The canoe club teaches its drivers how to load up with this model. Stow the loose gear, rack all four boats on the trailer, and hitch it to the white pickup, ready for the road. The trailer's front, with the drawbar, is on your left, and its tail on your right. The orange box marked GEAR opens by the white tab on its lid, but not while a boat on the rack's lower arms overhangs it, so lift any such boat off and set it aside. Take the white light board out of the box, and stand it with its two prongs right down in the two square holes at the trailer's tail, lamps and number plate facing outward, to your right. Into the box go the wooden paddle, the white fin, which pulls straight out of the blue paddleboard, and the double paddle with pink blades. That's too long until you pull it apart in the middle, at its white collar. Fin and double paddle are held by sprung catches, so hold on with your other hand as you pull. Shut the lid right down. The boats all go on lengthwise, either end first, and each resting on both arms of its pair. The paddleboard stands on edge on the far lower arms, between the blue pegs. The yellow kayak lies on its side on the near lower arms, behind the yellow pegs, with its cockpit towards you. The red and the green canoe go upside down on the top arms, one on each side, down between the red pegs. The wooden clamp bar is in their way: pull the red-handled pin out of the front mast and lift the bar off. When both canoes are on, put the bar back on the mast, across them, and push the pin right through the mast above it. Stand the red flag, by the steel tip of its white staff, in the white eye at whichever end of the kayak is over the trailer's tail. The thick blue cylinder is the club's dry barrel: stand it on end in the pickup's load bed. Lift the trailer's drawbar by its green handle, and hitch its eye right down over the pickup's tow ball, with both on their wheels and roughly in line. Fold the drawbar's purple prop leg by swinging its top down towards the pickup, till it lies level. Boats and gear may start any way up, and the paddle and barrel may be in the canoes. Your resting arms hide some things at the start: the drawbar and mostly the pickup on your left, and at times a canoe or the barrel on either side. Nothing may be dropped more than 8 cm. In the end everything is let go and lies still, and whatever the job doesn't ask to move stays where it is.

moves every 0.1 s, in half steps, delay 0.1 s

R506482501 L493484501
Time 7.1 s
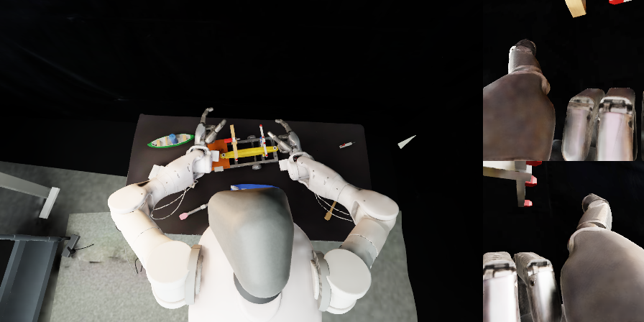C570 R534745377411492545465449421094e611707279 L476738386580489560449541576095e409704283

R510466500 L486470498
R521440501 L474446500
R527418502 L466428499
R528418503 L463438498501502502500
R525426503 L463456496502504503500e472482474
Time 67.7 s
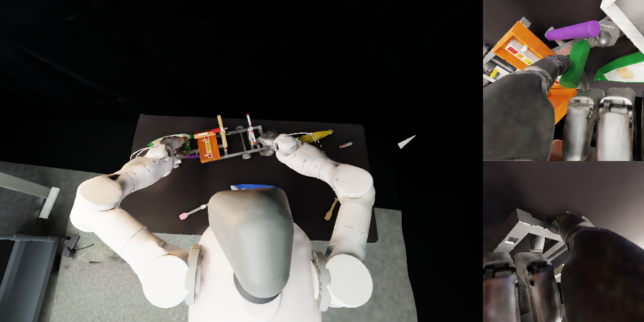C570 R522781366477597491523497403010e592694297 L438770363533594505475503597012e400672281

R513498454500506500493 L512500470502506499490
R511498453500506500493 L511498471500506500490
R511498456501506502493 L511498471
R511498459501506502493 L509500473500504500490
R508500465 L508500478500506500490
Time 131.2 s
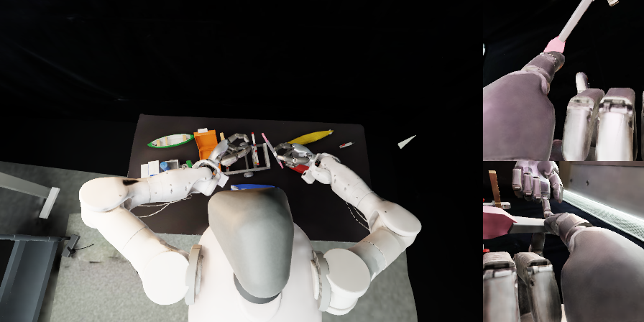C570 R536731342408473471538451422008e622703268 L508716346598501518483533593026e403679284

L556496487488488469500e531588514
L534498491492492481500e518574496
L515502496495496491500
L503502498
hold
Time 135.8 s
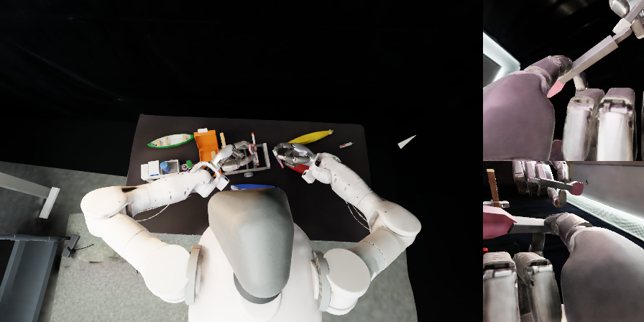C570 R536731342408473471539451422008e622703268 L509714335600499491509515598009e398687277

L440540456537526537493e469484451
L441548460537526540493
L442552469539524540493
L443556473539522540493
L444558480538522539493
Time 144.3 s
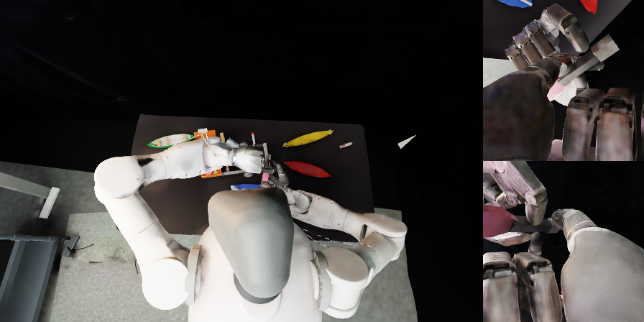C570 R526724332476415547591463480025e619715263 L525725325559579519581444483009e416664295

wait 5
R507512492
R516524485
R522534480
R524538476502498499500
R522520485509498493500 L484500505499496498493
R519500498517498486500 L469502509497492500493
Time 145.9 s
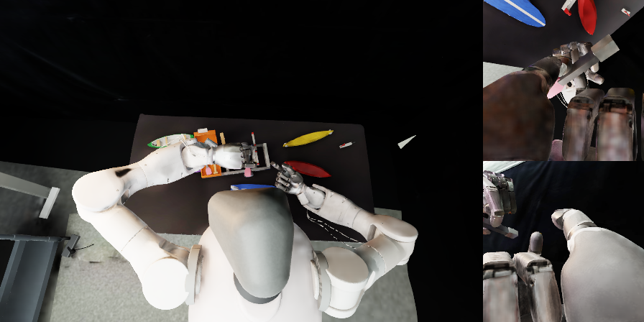C570 R538727330450415514580448470025e623709260 L505727331554580526583445497009e403667283

R532480515545496460500 L389522531503482520493
R532484515545496457500 L394534530503484526493
R531486516545496457500 L398546529501484527493
R531490516542496457500 L411564526495484529493
R532494518542496457500 L423578528491486530493
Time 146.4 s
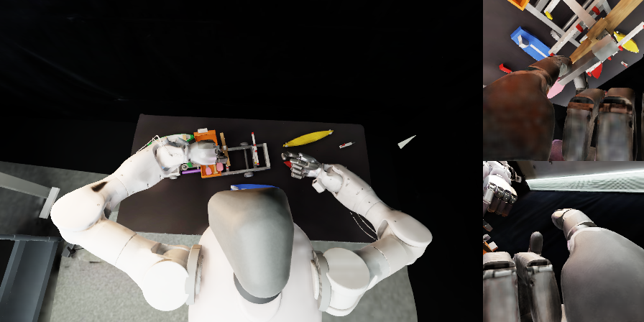C570 R546722334420443478558438448025e627701260 L476737339530589534593465511009e395667273

R534500521541496455500 L440592527486486531493e529486543
R536500520541498455500 L451600526484486531493e543486561
R537504522540498453500 L465592523483488526493
R540506525540498453500 L474588518483488524493
R542510528540496453500 L484562512488492517493
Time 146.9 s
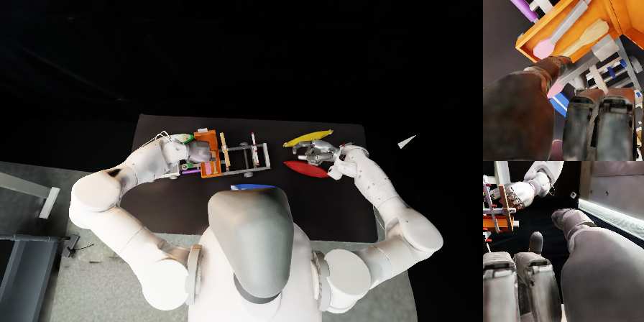C570 R556723340407495463533442425025e629695260 L462761346500597523596494527009e403666283

R543512529537498453500 L491538507492496509493
R546512533537498453500 L494518502497498505493e523490520
R550514534539498452500 L499506498e518482514
R554516536536498452500
R555518538536496452500
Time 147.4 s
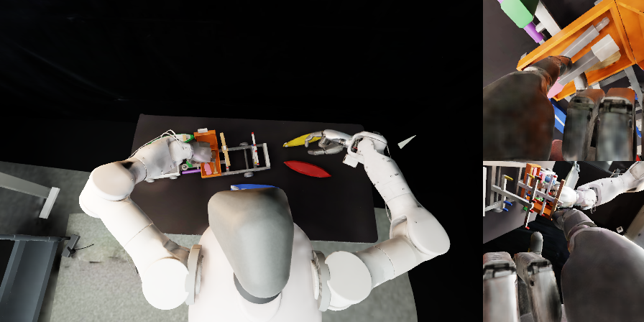C570 R568728348419550468513463408025e630690261 L460769347493598518595502530009e409667290

R561518541536496452500
R565518543534496450500
R559514540531496455500
R555512538528496461500 Le511490507
R539510528519498470500 Le512488509
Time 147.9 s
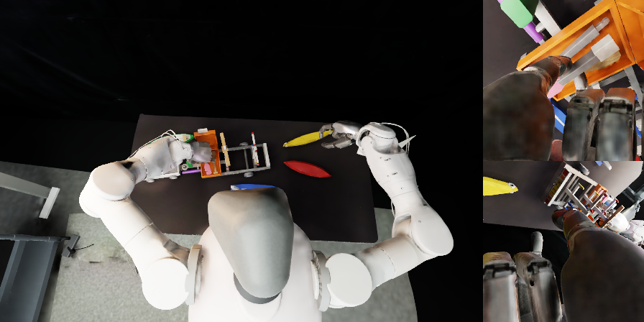C570 R585733359452587488506490401025e630687262 L460769347493598518595502530009e409666290

R525506516512498480500
R512502509507498492500
hold
hold
hold
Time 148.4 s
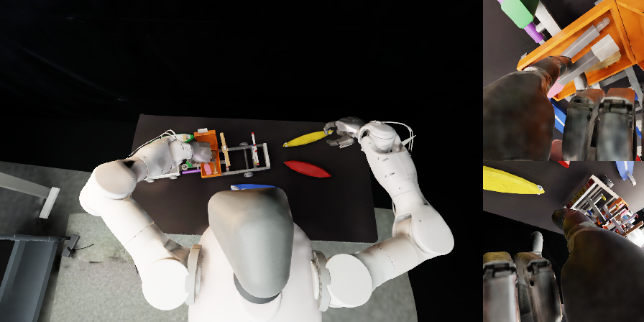C570 R590734362463593495506497400025e630686262 L459769347493598518595502530009e410665290

hold
hold
L501504502
L500510503
L500514500
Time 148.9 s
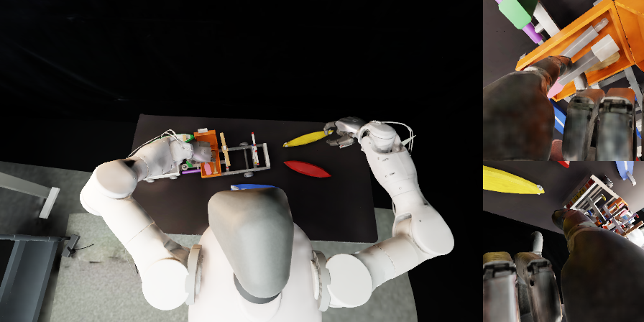C570 R590734362463593495506497400025e630686262 L460769348493598518595502530009e411665291

L502514499
L500508500500500500519
L500502500500500500519
L500500500500500500513
hold
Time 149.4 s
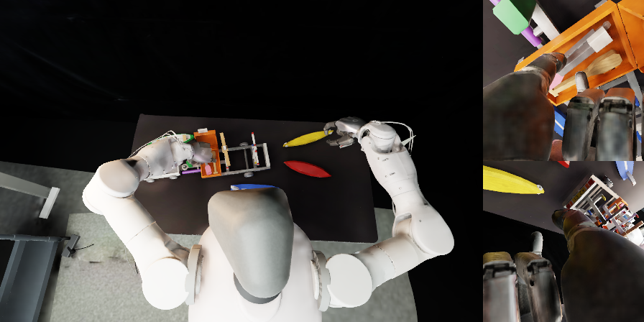C570 R590734362463593495506497400025e630686262 L460771348493598518595502530022e411666292

hold
hold
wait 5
R488508491499500498540 L502486493
R476518483499498498540 L503472485
R457534468499496498520 L504464479500500497500
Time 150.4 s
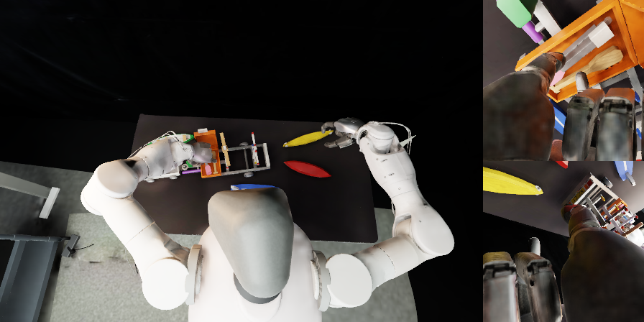C570 R588735361464593495507497400055e630687261 L460769347493598518595501530023e410665290

R440546456500494497506 L505462478
R427554446499494496500 L510480474495492491500
R421558442499494496500 L516498469492484483500
R419558439 L528512455486474476500
R419558439502498499500 L537522443482466468500e478524482
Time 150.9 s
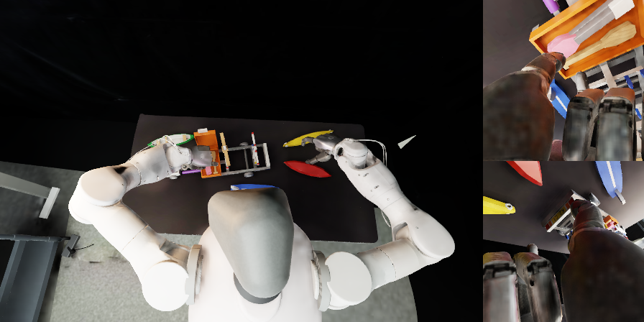C570 R569748348467594493512497401067e631689258 L464764339502599513592493539024e405664285

R417558440 L543526438480462465500
R416556442503500500500 L547526440479458463500
R413554438502504503500 L550518448478456466500
R413554438501506504500 L553510454475454469500
R413552438501508507500 L553504464473454473500
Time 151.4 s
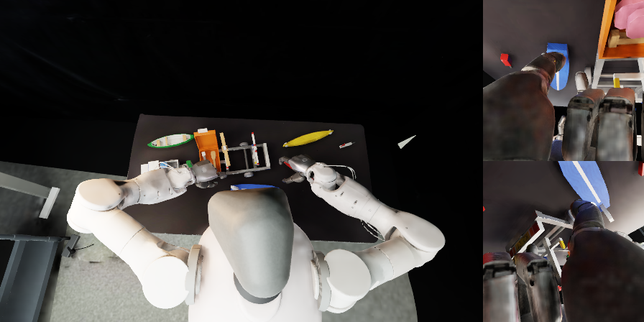C570 R546763332465594495510499401067e629696259 L477770324532595500564478573024e400672280

R411548438500512510500 L553500471473454475500
R417542443497514510500 L552498479471452477500
R424536448496512511500 L552500485470452481500
R446524464497510510500 L545506490472458487500
R466514476498508507500 L539508492474462490500
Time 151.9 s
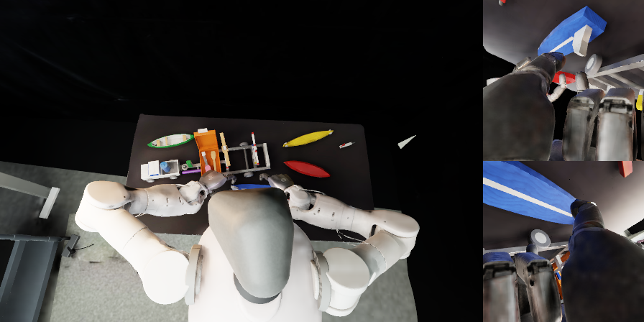C570 R524775317457590499499498400067e623707264 L491770318553585496521492597024e401679282

R484508487 L526506495481472492500
R499510488 L516504498489484496500
L507502499496492498500
hold
hold
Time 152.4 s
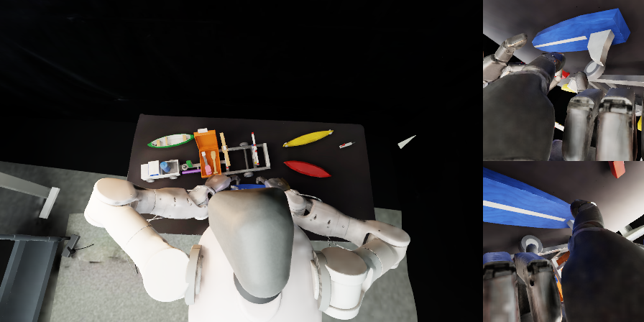C570 R521776315455589499496497400067e620717257 L496771317558582496502503600024e404683285

hold
hold
R497512502 L498512501
R495522507 L497524505498500501500
R493528508 L495532507
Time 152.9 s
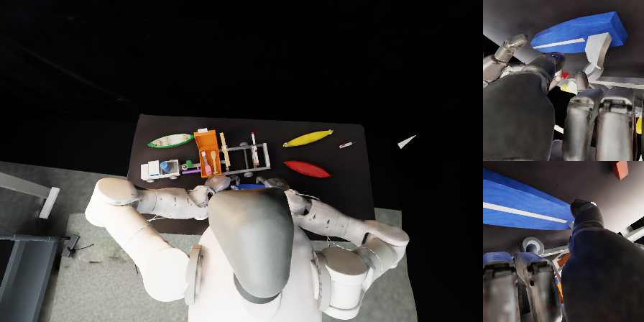C570 R521778315455589499496497400067e619718257 L496773318558582496502504600024e404684285

R493534508 L495536507
R493530508499498498500 L495532504497502500500
R495526507e485522491 L497528502
R497514502e490518487 L498516501
R498504497
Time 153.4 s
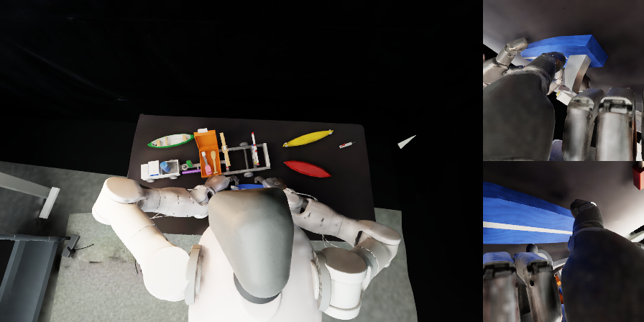C570 R520786317456590498497497400067e616722258 L494781319557582494503505600024e407688287

R498500501501500502470 L501500502500500500475
R500500500500500500470 L501500502500500500475
R500500500500500500490 L500500500500500500495
R500500500500500500490 L500500500500500500495
R500500500500500500490 L500500500500500500495
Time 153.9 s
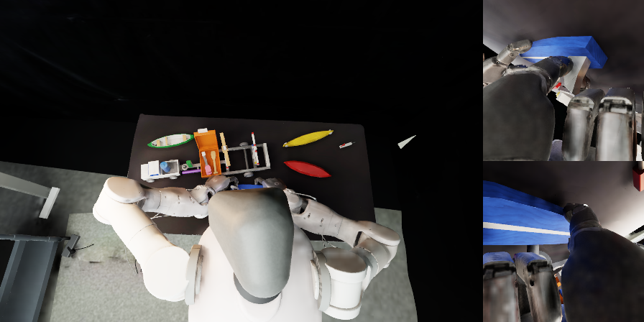C570 R520786317455590499497497400052e616722257 L495781319557582494503505600007e407688287

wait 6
L500494500
L500488500
L500482500
L503476500
R503502500 L503472500
L500472500
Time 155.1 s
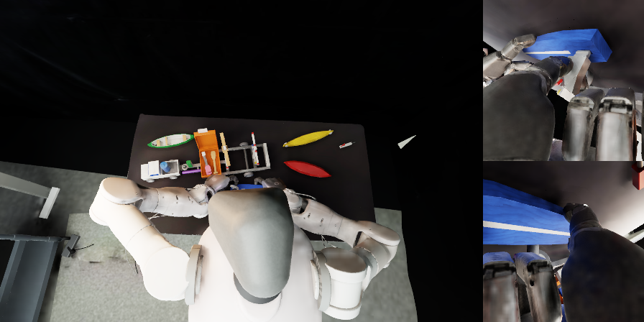C570 R519785317455589499497497400052e616723257 L494777319557582494503505600007e405686286

L498484501
hold
hold
hold
R500500500500500500522 L487494506503498498495
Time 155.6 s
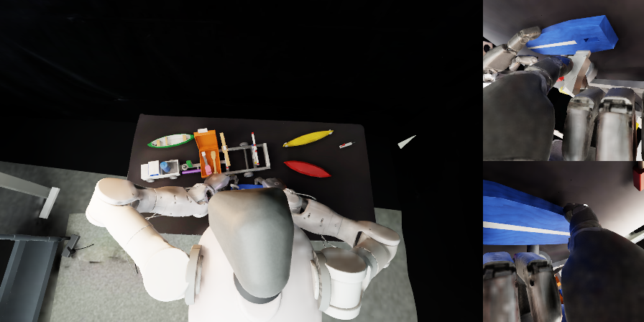C570 R519786317455590499497497400052e616723257 L494774319557582494503505600007e403684284

R500500500500500500522 L475490510508496494495
R500500500500500500512 L455478520517496492495
L437468529524496491495
R502486493e505504483 L443464537527500499495
R504472486e510500477 L454464541525504506495
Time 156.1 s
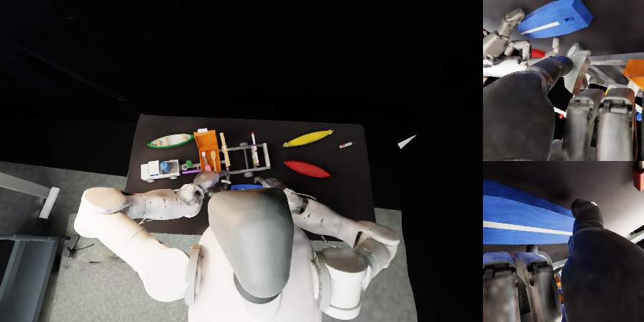C570 R519785317455590499497497400068e616722257 L484768324561579507501491600007e398682277

R510464484 L464472551527506515495
R516456488 L469482558530508522495e495494494
R532460505502494499500 L471490573533510532495e505498509
R546468523503488498500 L468496586537510540495
R562464540503486495500 L479494583532508538495
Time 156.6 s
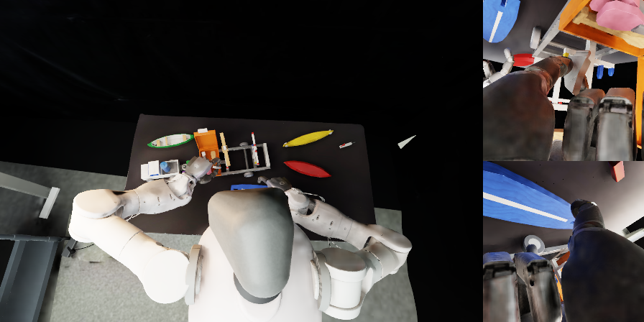C570 R525775316456590497500497400068e622717253 L474763341545585527513464592007e396679275

R576460552505486493500 L483494575528504536495
R585456560504490492500 L488494555520504525495
R587454559501492492500 L492496535512502516495
R585450560502494493500 L497500515506500508495e499510498
R584450561501496494500 Le493514491
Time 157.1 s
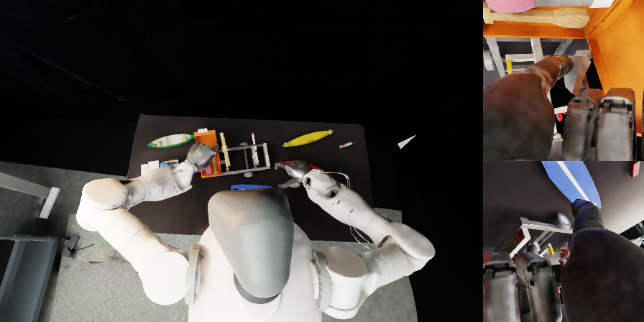C570 R546763330462592495511499401068e628705252 L470762356525587543527451583007e401678282

R583448560499498496500
R581448558499500496500
R581446558
R580444559499502498500
R580444559500504500500
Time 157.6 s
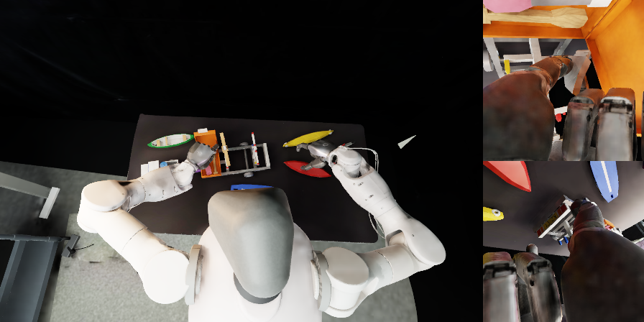C570 R569749346466594494512498401068e630698254 L470762356524587543527451583007e400679281

R579442558500506503500 Le493512491
R569448552498506501500 Le491514489
R560452547500506503500
R542466533
R527480522500504500500
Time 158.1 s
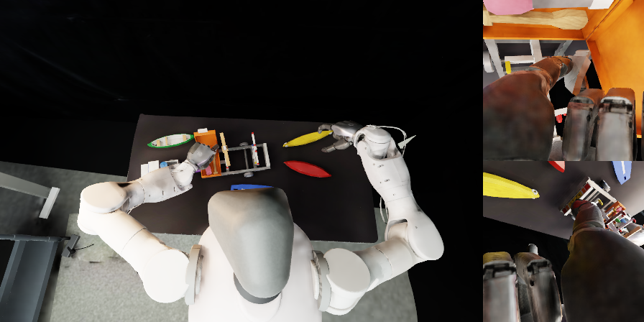C570 R587735360464593495507497400068e629696259 L470762356524587543527451583007e399680280

R512492509
hold
hold
hold
L500508500
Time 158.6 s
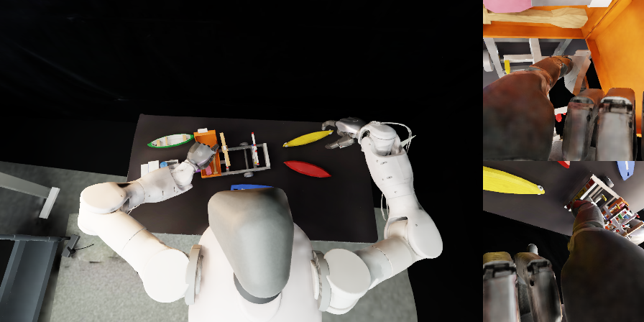C570 R590734362464593496506497400068e628695261 L470762356524587543527451583007e399681280

L501518502500500497495
L503526500502502496495
L503530500503502498495
L503524500
L502518499e501524494
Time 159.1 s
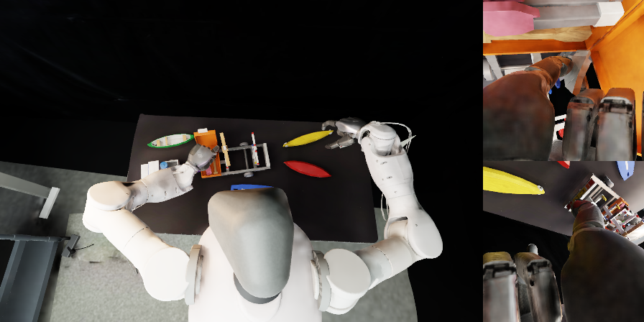C570 R590734362464593496506497400068e628695261 L470768357526586544527450582007e401684282

L500510500502498499528e495520491
L497504500500498500528
L500500500500500500517
hold
hold
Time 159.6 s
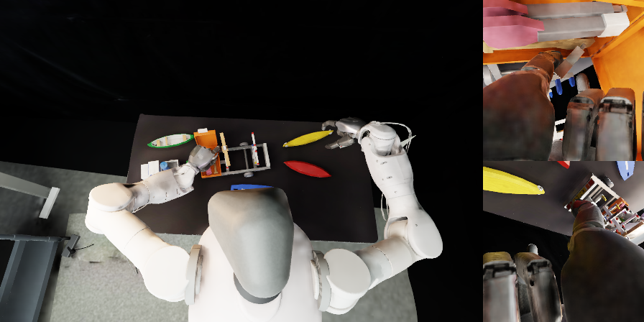C570 R590734362464593496506497400068e628695261 L470770356526586545527449582030e401687281

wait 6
L501484492
L501470482
L497460480499500498500
L497456477
L495454491493498485500
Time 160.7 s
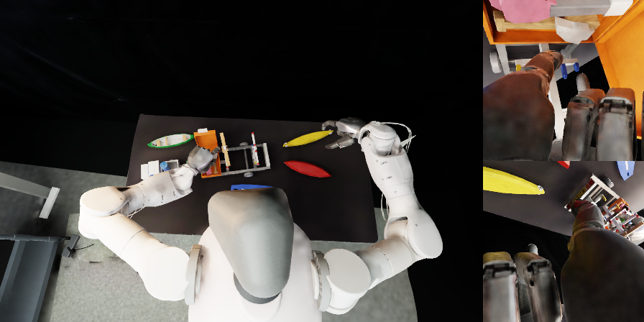C570 R590734362464593496506497400068e628695261 L471763352527586544526449582030e397684276

L494454505487498474500e480496468
L490432516485498461500e479494463
L486414521480500449500
L482408535482500445500
L473412544484498444500
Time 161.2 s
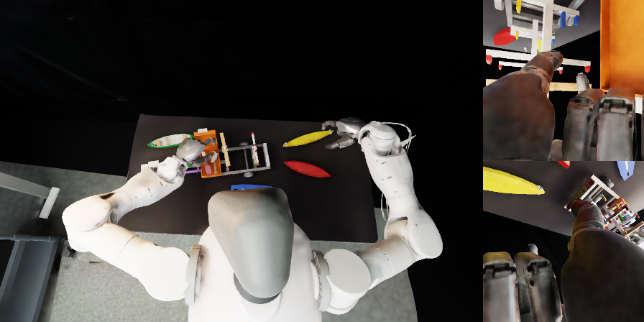C570 R590734362464593496506497400068e628695261 L468745356556576532509456589030e393681269

L469438545488496459500
L468464543489496473500
L468488543488496484500
L463508544486496496500
L471524531490500500500
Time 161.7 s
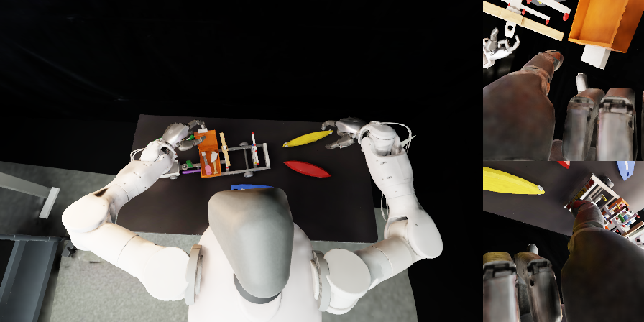C570 R590734362464593496506497400068e628695261 L459733368575561527493467594030e393681270

L481534515492502503500
L492538503
L500536500
L500520500
L500504500
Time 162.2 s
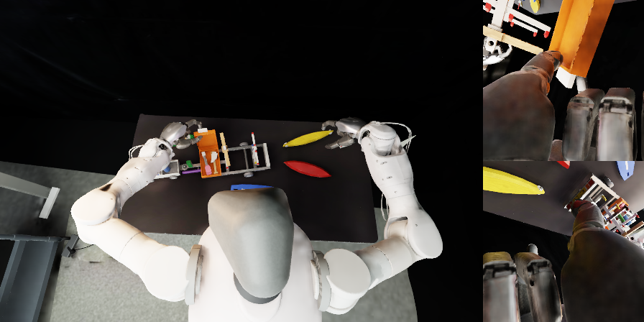C570 R590734362464593496506497400068e628695261 L455741371574563524494471596030e396684274

hold
hold
L503498488503500500500
L506496475
L506494459
L508492445
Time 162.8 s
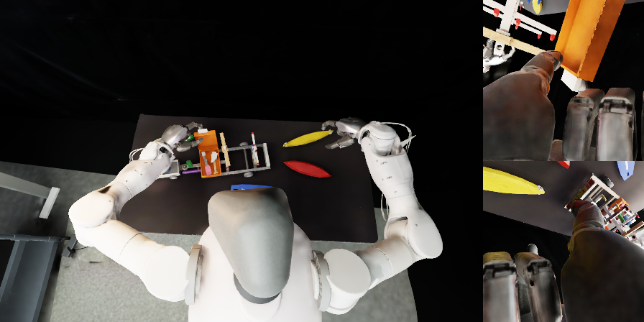C570 R590734362464593496506497400068e628695261 L457741367574563524494470595030e394683271

L506498437
L506502434
L506510434
L508516433
L508524435
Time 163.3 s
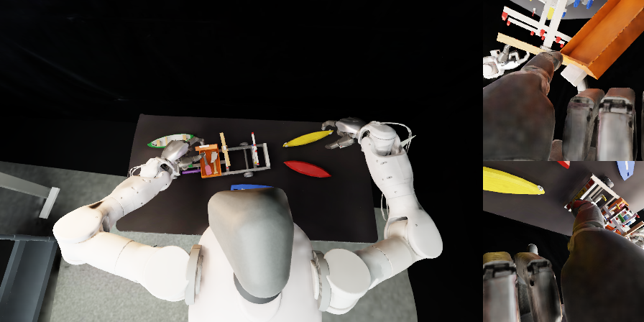C570 R590734362464593496506497400068e628695261 L459742350574563524494470595030e389681260

L506532439
L505540442
L507544444
L506548449
L505552455
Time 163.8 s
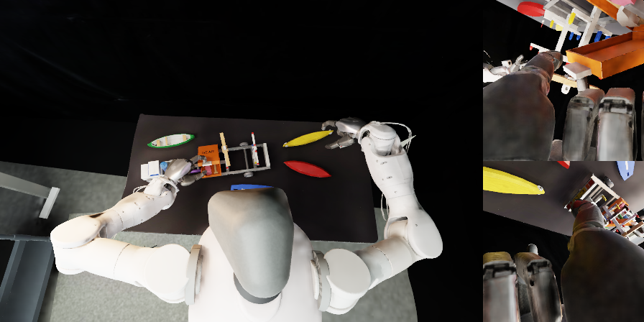C570 R590734362464593496506497400068e628695261 L461751334574563525494470595030e388682255

L506558462
L505562468
L504552476
L505542483
L503532490e506526501
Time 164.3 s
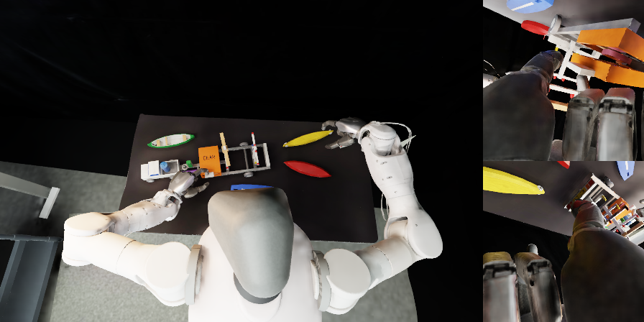C570 R590734362464593496506497400068e628695261 L462766325574563525494470595030e390687260

L502526493e503524495
L499518493
L502506496
hold
hold
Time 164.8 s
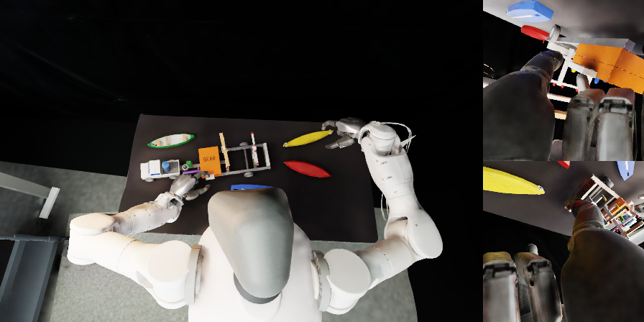C570 R590734362464593496506497400068e628695261 L462770324574563525494470595030e390690260

L500486497
L500470497
L502470499497500502539
L508476497494500502539
L529494488485504507517
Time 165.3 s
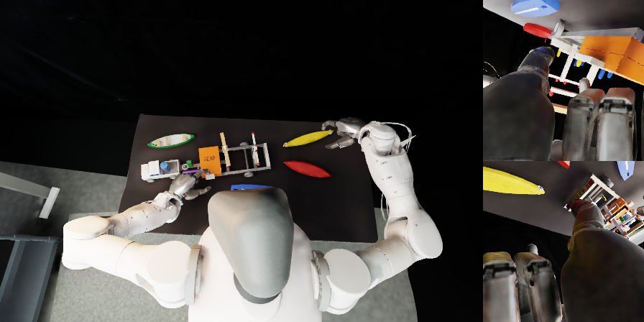C570 R590734362464593496506497400068e628695261 L463765323574564523494472596059e389688258

L548510477477510513500
L572520472473512521500
L591528467469510529500
L601532474475508530500
L603536482485506527500e544548572
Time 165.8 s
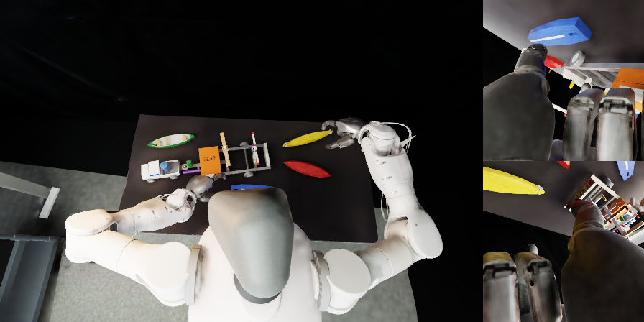C570 R590734362464593496506497400068e628695261 L481770317561579500505496600068e392688263

L598534489492500519500e552554569
L591532492494496512500
L565520495495498507500
L543510497497498502500
L518506501
